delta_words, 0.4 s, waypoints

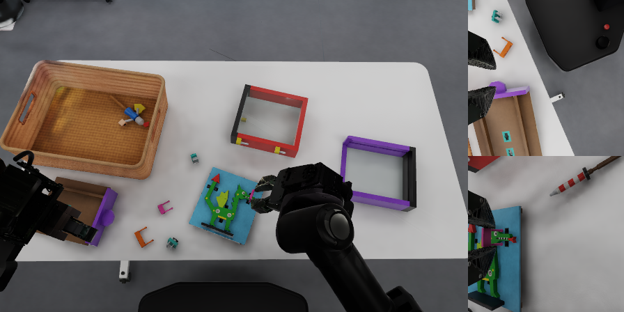R 69 812 234, -45 88 16, -35 -1 -94, 25. L -299 711 128, 1 100 0, -92 1 40, 23. Camera 872, 2 92 39, 100 -2 0

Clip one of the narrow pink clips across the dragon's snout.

R left 1 down 7 close 25 L right 0 tipaway 0 open 1
